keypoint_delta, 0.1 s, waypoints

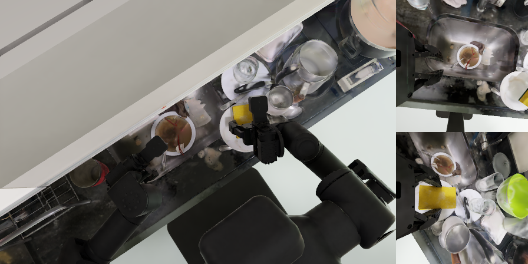R 158 1105 203, -10 89 44, 99 4 14, 65. L -165 1119 48, 13 98 11, 67 -1 -75, 29. Camera 1348, 0 99 15, 100 0 0

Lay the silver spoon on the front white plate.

R499501501511500500490500497 L511637520527490546489502494
